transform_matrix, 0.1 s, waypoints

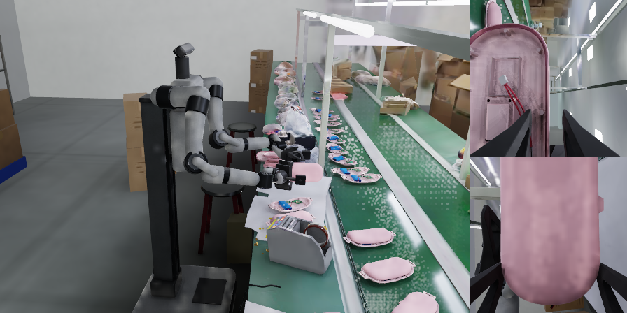R 514 -30 139, 43 89 -14, -1 -15 -99, 82. L 564 -6 178, 57 -82 4, 0 5 100, 27. Base. Camera 478 -1765 842, -12 93 -34, 99 12 0
right matrix: 0.901 -0.010 0.433 0.514 -0.429 -0.147 0.891 -0.030 0.055 -0.989 -0.137 0.139; gripper: 0.082
left matrix: 0.820 -0.003 0.572 0.564 0.572 0.045 -0.819 -0.006 -0.024 0.999 0.039 0.178; gripper: 0.027
base: 0.000 0.000 0.000

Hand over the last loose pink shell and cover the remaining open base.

right matrix: 0.902 -0.009 0.432 0.514 -0.428 -0.149 0.891 -0.030 0.056 -0.989 -0.139 0.138; gripper: 0.042
left matrix: 0.819 0.004 0.574 0.564 0.573 0.060 -0.818 -0.004 -0.038 0.998 0.046 0.178; gripper: 0.028
